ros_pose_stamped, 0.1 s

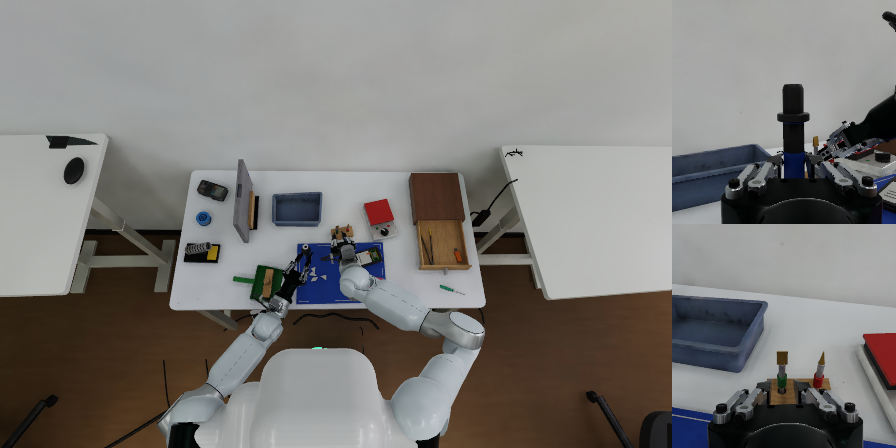R 617 -89 63, 80 15 -58, 18 -98 0, 28. L 523 25 107, 89 -46 0, -46 -89 0, 22. Camera 77 -47 1375, 40 -2 -91, -3 -100 2
right_pose: {position: {x: 0.6168, y: -0.0889, z: 0.0626}, orientation: {x: -0.884, y: -0.081, z: -0.458, w: 0.044}}
right_gripper: {position: 0.0275}
left_pose: {position: {x: 0.5228, y: 0.0248, z: 0.1074}, orientation: {x: 0.687, y: -0.168, z: 0.686, w: 0.170}}
left_gripper: {position: 0.0220}

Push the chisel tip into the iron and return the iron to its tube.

right_pose: {position: {x: 0.6230, y: -0.0869, z: 0.0584}, orientation: {x: -0.884, y: -0.081, z: -0.459, w: 0.043}}
right_gripper: {position: 0.0268}
left_pose: {position: {x: 0.5228, y: 0.0249, z: 0.1075}, orientation: {x: 0.687, y: -0.168, z: 0.686, w: 0.170}}
left_gripper: {position: 0.0000}
